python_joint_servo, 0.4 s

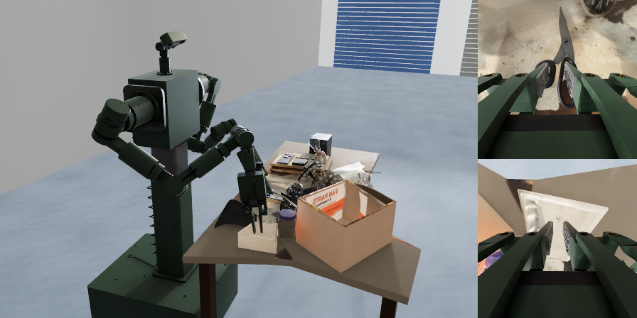R joints 148 -93 58 72 25 -116 -68, 521 -303 66, 14 1 -99, -96 -25 -14, 17. L joints -77 -113 149 -116 42 93 -20, 423 126 23, 55 -16 -82, -28 -96 0, 28. Camera 949 -1674 859, -32 88 -34, 94 34 0
right.servo_j([2.577, -1.631, 1.006, 1.257, 0.435, -2.017, -1.194])
right.gripper.move(0.017)
left.servo_j([-1.345, -1.967, 2.599, -2.020, 0.736, 1.620, -0.356])
left.gripper.move(0.028)

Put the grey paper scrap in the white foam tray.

right.servo_j([2.651, -1.754, 1.074, 1.355, 0.402, -2.202, -0.901])
right.gripper.move(0.018)
left.gripper.move(0.016)
